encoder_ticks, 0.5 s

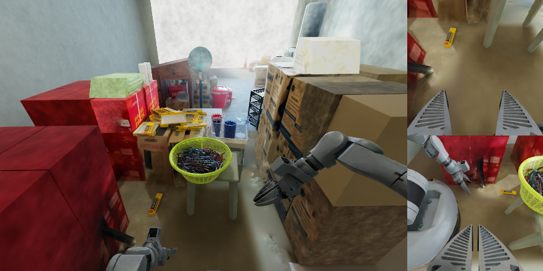R joints -24 -62 -30 -98 14 -18 77, 465 -180 112, 1 61 -79, 100 -1 0, 11. L joints 68 0 0 -102 1 54 0, 427 231 -184, 50 0 -87, 0 -100 0, 119. Base. Camera 39 26 669, 86 1 -51, 0 -100 -1
1770,1347,1703,929,2208,1838,2929,11,2820,2045,2045,891,2055,2659,2045,119,0,0,2048

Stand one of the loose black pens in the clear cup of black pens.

1769,1347,1703,929,2208,1838,2929,10,2820,2045,2045,891,2055,2659,2045,119,25,5,2048
